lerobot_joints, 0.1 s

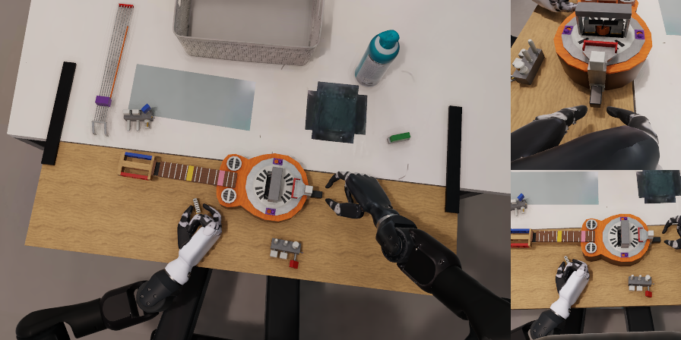R joints -74 -54 113 8 48 -1 -22, 470 -176 40, -10 73 -68, 99 11 -2, 23, tips -16 95 167, -16 143 177, -33 104 137, -39 104 115, -53 104 115. L joints -19 31 -66 -13 144 13 -27, 397 111 19, 79 37 -49, 43 -90 -1, 24, tips 42 108 148, 41 160 145, 50 116 106, 63 116 91, 86 113 82. Camera 297 -33 1038, 20 3 -98, 14 -99 0
{"right_j1.pos": -73.7, "right_j2.pos": -54.3, "right_j3.pos": 112.7, "right_j4.pos": 7.5, "right_j5.pos": 48.1, "right_j6.pos": -1.1, "right_j7.pos": -21.7, "right_grip.pos": 35, "right_thumb_x.pos": -16.1, "right_thumb_y.pos": 95.4, "right_thumb_z.pos": 167.1, "right_index_x.pos": -15.7, "right_index_y.pos": 143.5, "right_index_z.pos": 177.3, "right_middle_x.pos": -33.4, "right_middle_y.pos": 104.2, "right_middle_z.pos": 136.6, "right_ring_x.pos": -39.0, "right_ring_y.pos": 104.4, "right_ring_z.pos": 115.4, "right_little_x.pos": -53.4, "right_little_y.pos": 104.1, "right_little_z.pos": 114.8, "left_j1.pos": -19.5, "left_j2.pos": 31.5, "left_j3.pos": -66.1, "left_j4.pos": -13.1, "left_j5.pos": 144.1, "left_j6.pos": 12.5, "left_j7.pos": -27.0, "left_grip.pos": 40, "left_thumb_x.pos": 41.5, "left_thumb_y.pos": 107.7, "left_thumb_z.pos": 147.7, "left_index_x.pos": 41.1, "left_index_y.pos": 160.1, "left_index_z.pos": 145.1, "left_middle_x.pos": 50.0, "left_middle_y.pos": 116.5, "left_middle_z.pos": 106.4, "left_ring_x.pos": 62.6, "left_ring_y.pos": 115.8, "left_ring_z.pos": 91.1, "left_little_x.pos": 85.6, "left_little_y.pos": 113.3, "left_little_z.pos": 82.1}

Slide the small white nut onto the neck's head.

{"right_j1.pos": -73.7, "right_j2.pos": -54.3, "right_j3.pos": 112.7, "right_j4.pos": 7.5, "right_j5.pos": 48.1, "right_j6.pos": -1.1, "right_j7.pos": -21.7, "right_grip.pos": 43, "right_thumb_x.pos": -16.1, "right_thumb_y.pos": 95.9, "right_thumb_z.pos": 167.0, "right_index_x.pos": -15.6, "right_index_y.pos": 142.7, "right_index_z.pos": 177.2, "right_middle_x.pos": -33.4, "right_middle_y.pos": 104.2, "right_middle_z.pos": 136.6, "right_ring_x.pos": -38.9, "right_ring_y.pos": 104.4, "right_ring_z.pos": 115.3, "right_little_x.pos": -53.4, "right_little_y.pos": 104.1, "right_little_z.pos": 114.8, "left_j1.pos": -19.3, "left_j2.pos": 31.3, "left_j3.pos": -65.3, "left_j4.pos": -13.2, "left_j5.pos": 143.6, "left_j6.pos": 12.3, "left_j7.pos": -26.4, "left_grip.pos": 40, "left_thumb_x.pos": 41.5, "left_thumb_y.pos": 107.7, "left_thumb_z.pos": 147.8, "left_index_x.pos": 41.1, "left_index_y.pos": 160.1, "left_index_z.pos": 145.1, "left_middle_x.pos": 50.0, "left_middle_y.pos": 116.5, "left_middle_z.pos": 106.4, "left_ring_x.pos": 62.6, "left_ring_y.pos": 115.8, "left_ring_z.pos": 91.1, "left_little_x.pos": 85.5, "left_little_y.pos": 113.3, "left_little_z.pos": 82.0}
